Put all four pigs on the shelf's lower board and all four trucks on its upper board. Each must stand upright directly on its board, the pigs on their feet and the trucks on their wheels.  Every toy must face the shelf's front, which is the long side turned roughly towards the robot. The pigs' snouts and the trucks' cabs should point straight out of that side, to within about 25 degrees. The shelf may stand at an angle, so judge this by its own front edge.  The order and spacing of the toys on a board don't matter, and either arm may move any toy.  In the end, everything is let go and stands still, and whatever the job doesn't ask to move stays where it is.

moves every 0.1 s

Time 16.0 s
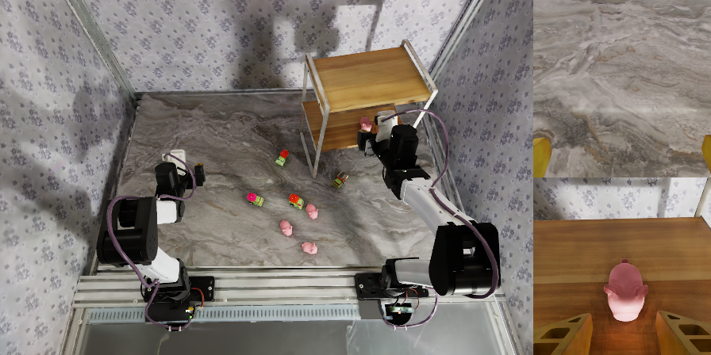C562 R570691390486539591599499516042 L423725382495549587600502505093

R500494456495511500500
R498510458493515500500
R500522459491519500500
R499531461490523499500
R500531466492525499500
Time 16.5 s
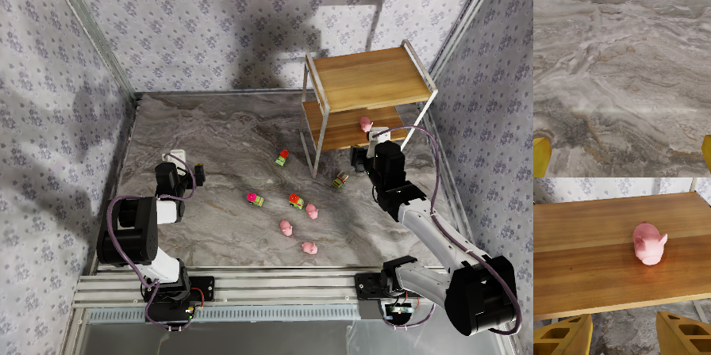C562 R563693376496544590600500504042 L423725382495549587600502505093

R502530473494528499500
R504531477494531499500
R504534482494531499500
R504534484494531499500
R504524488498530499500
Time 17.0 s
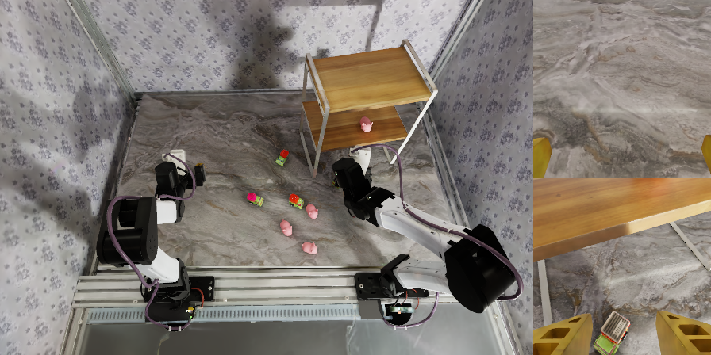C562 R557708369519554582598498479042 L423725382495549587600502505093

R501514491501529500500
R500510493502527500500
R501511491501525499500
R502512490501524498500
R502512489500522498500
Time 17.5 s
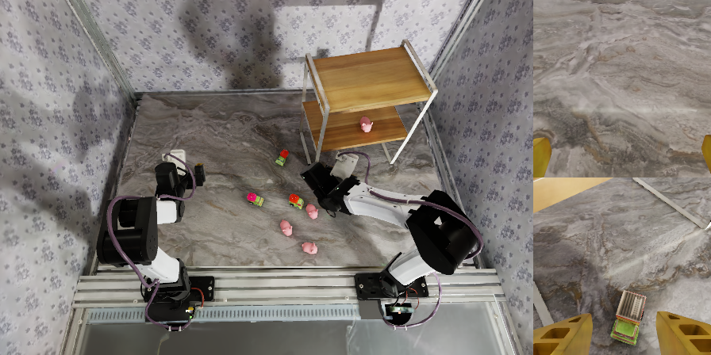C562 R551716368536557574590501456042 L423725382495549587600502505093

R506506490500517496500
R507503491500515495500
R507501491500514494500
R505502492500513494500
R506502491499510493500
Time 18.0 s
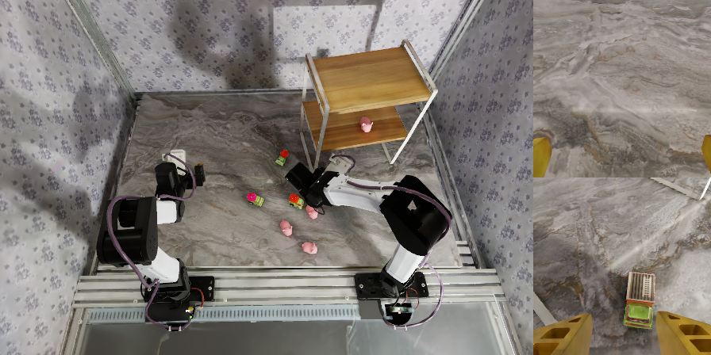C562 R547721368545560566581505441042 L423725382495549587600502505093

R508500491499509492500
R507498493499508492500
R506498494499508492500
R506498493498507491500
R508497492498506491500
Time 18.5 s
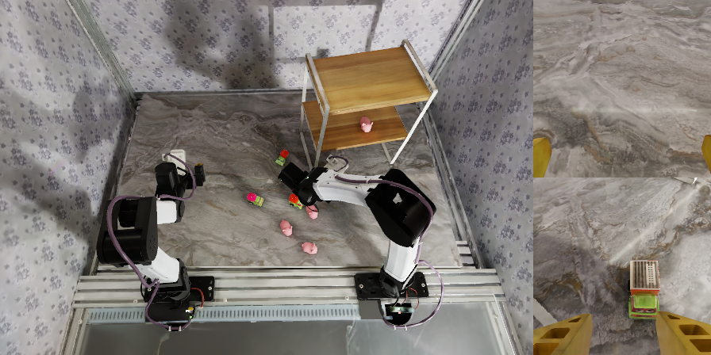C562 R545725368550561561574506433042 L423725382495549587600502505093

R509495492498504491500
R511493491498502490500
R511492492498501490500
R510492493498500490500
R510492493498500490500
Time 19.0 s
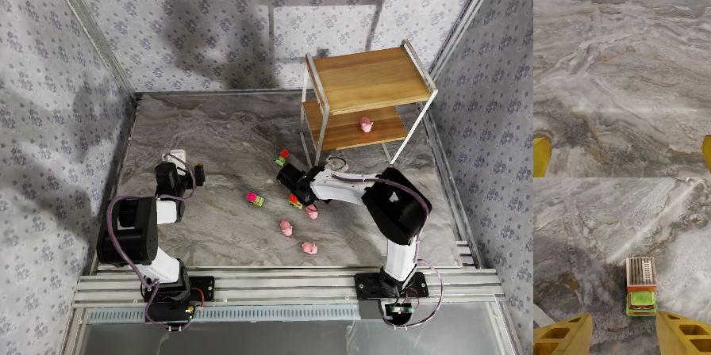C562 R545725368552562559572506431042 L423725382495549587600502505093

R509493494498500491500
R509495494498500492500
R508497495498500494500
R506499496498500496500
R503500498
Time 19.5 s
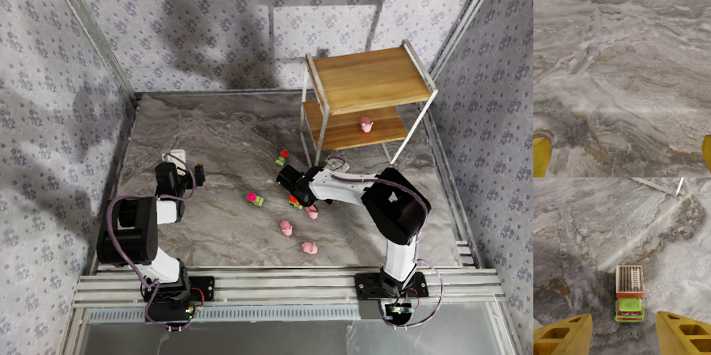C562 R547723366556558559573500431042 L423725382495549587600502505093

hold
hold
hold
hold
R506500500501498499516
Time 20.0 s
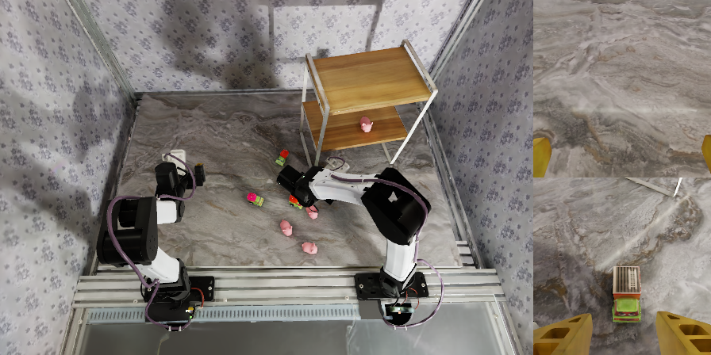C562 R548723366557558559573499431042 L423725382495549587600502505093

R513500500503496498516
R515510505502498499509
R513516511502501501500
R507515518504503505500
R506518517503503504500
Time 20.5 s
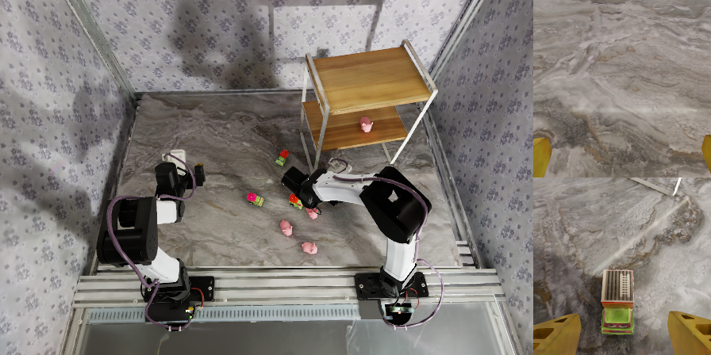C562 R551727367558557559573497432057 L423725382495549587600502505093

R505518513501502503500
R505516510501502503500
R505514509501501503500
R505514508501501503500
R506514507
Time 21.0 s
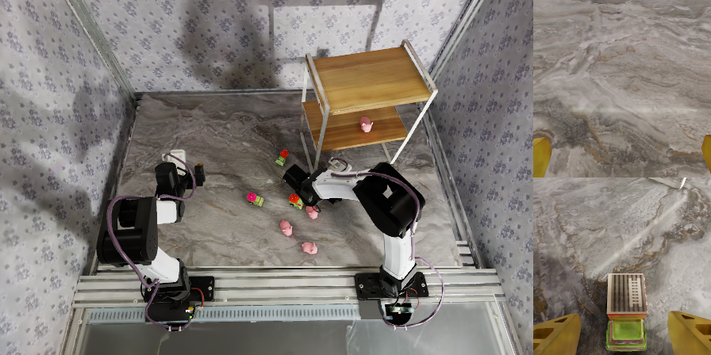C562 R552732371558557558572498430057 L423725382495549587600502505093

R507514506
R507515505
R507514505
R506512503
R505509502
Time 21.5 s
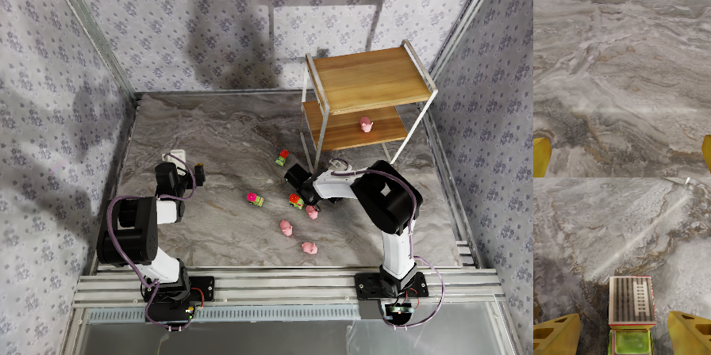C562 R553734372558556558572498430057 L423725382495549587600502505093

R505508501
R505508501
R505508500
R505508500
R504506500
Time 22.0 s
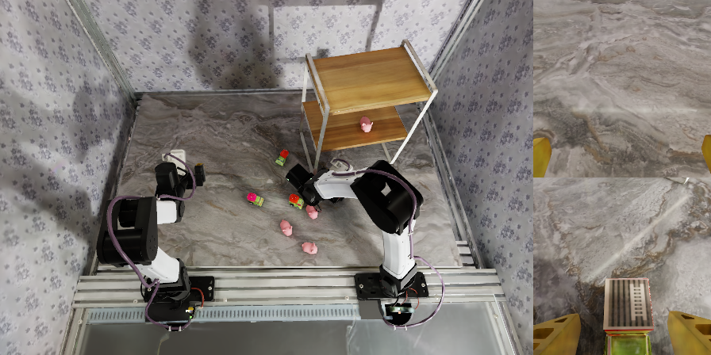C562 R554735372559556558571498430057 L423725382495549587600502505093

R501504501
R499503500
R499502500
R499502499
hold
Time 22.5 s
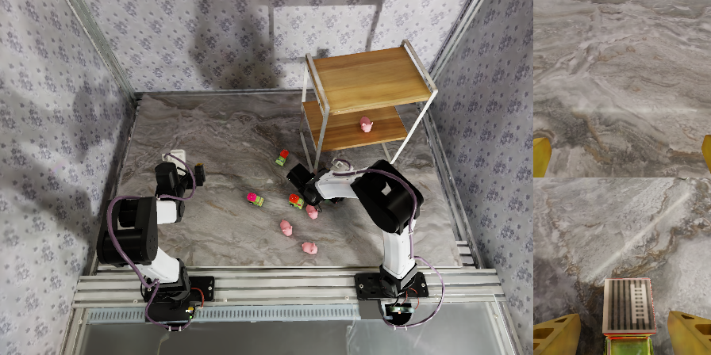C562 R554736373558557558571499430057 L423725382495549587600502505093

hold
hold
hold
R500500499500501500460
R500500499500501500460
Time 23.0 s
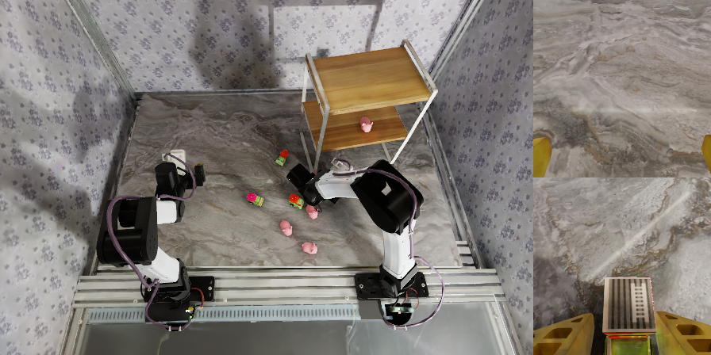C562 R554736373557558558572499430035 L423725382495549587600502505093

R500500499499501500461
R500499499499501500470
R500499500499501500470
R500499500499500500470
R501489498
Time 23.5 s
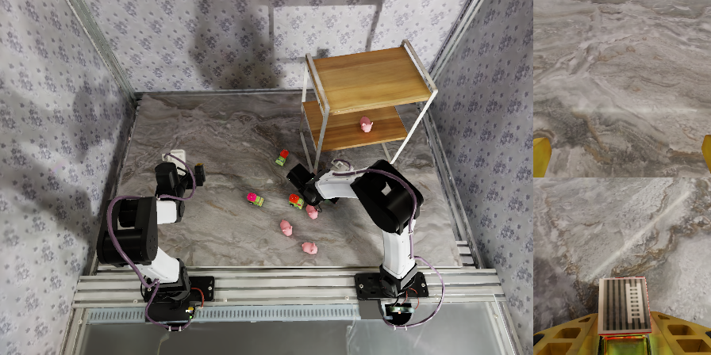C562 R554736372558558558571500430031 L423725382495549587600502505093

R502480498
R505464493500497499490
R507449490502495500490
R510433486505492500490
R515428481504489499490
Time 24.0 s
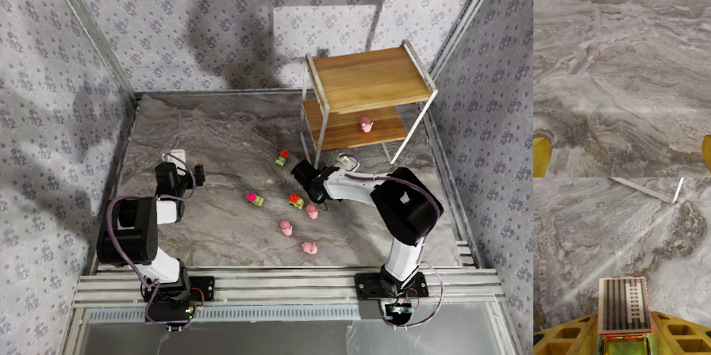C562 R557723369555558560573501432031 L423725382495549587600502505093

R518429482502486496490
R519429486501484495490
R518429493500483495490
R519431497500483495490
R517430500499482495490
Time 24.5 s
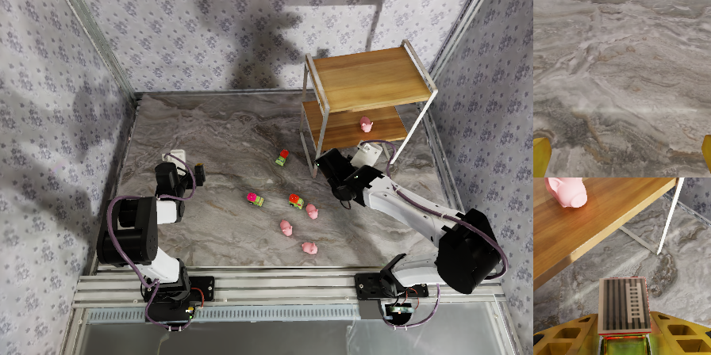C562 R564697365546556569583500445031 L423725382495549587600502505093

R512425503501480496490
R510419505503479498490
R511418504504478498490
R510419506504477498490
R509421507504476498490
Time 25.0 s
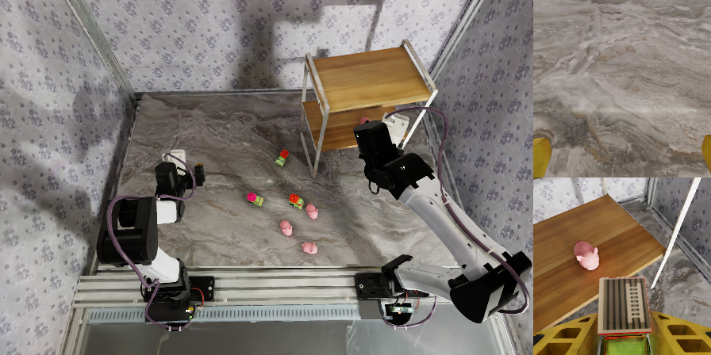C562 R572671368533555577592498461031 L423725382495549587600502505093

R507423513504475499490
R505424518505474499490
R501432530505472499490
R496444541504471499490
R491463546504472499490
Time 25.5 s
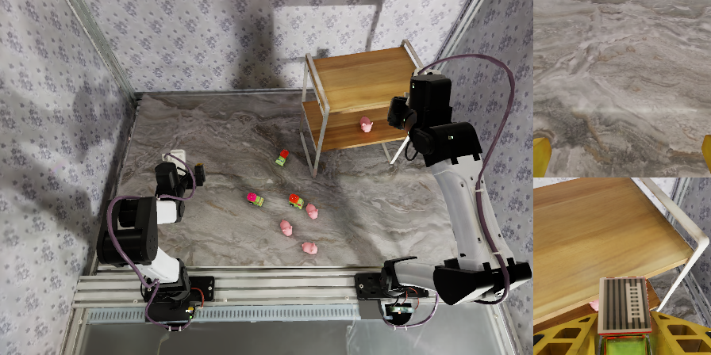C562 R579649377518555581598499479031 L423725382495549587600502505093

R488473546505473499490
R486475543507475500490
R487473544510478500490
R488473545511480501490
R489475543512482500490
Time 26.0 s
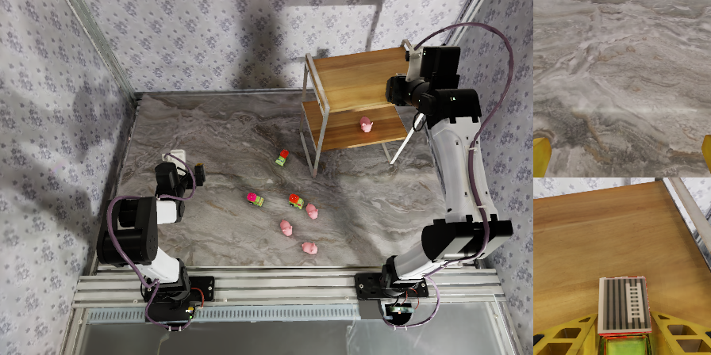C562 R579651396499561579600500501031 L423725382495549587600502505093

R490472533513485500490
R491474528514487500490
R491474525515489500490
R493476527515490500490
R494478527514491500490
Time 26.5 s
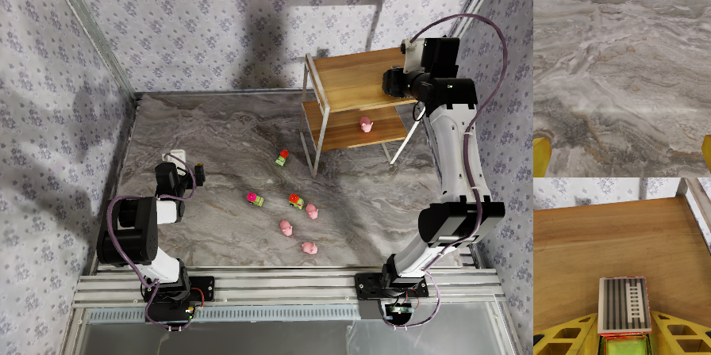C562 R578653404491560579599501510031 L423725382495549587600502505093

R494479523513492500490
R494482519512493500490
R494485516511494499490
R494488515510494499490
R495490515510494499490
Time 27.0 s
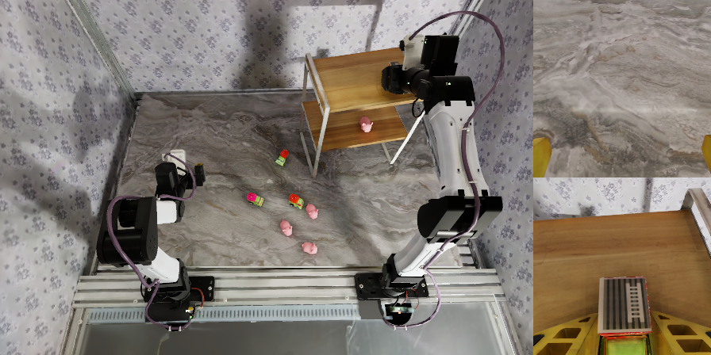C562 R578653407489558581599501513031 L423725382495549587600502505093

R495493515509495500490
R495495515509495500490
R496495513508495500490
R496494511507496500490
R496495509507496500490
